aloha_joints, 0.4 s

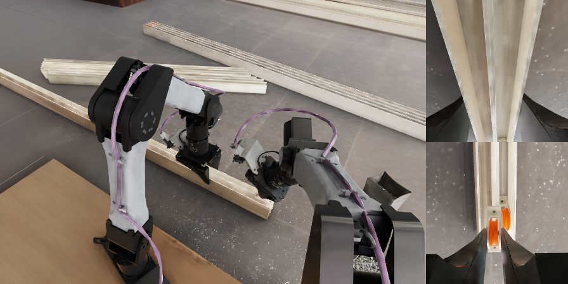R joints 43 125 101 -40 -27 -61, 336 152 93, -3 60 -80, 94 29 18, 13. L joints 23 105 64 -50 0 -84, 296 318 43, -1 -1 -100, 96 29 -1, 41. Camera -39 -89 662, 48 56 -68, 76 -65 0
[0.410, 1.836, 1.119, -0.868, 0.006, -1.465, 0.47, 0.754, 2.180, 1.761, -0.704, -0.479, -1.065, 0.15]

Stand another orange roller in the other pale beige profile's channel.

[0.408, 1.839, 1.111, -0.857, 0.001, -1.457, 0.00, 0.753, 2.184, 1.759, -0.721, -0.470, -1.060, 0.00]
